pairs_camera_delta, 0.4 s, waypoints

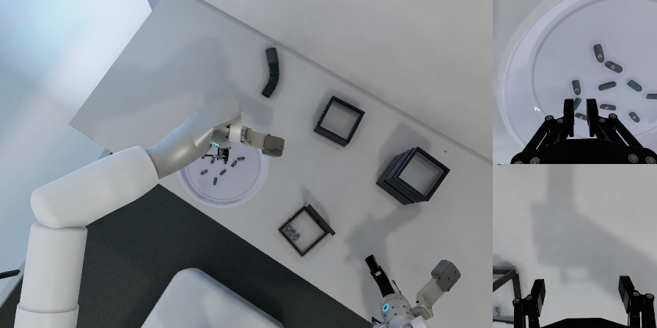R 307 246 1038, 8 -24 97, 63 77 14, 72. L -50 -44 1133, -1 13 99, -16 98 -13, 13. Camera 1158, 0 -13 -99

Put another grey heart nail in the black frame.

R: position x=+0 y=+0 z=+0 rotation rx=+0.0 ry=+0.1 rz=+0.0 | L: position x=+0 y=+3 z=+32 rotation rx=+0.0 ry=-1.2 rz=-8.7 grip=-1
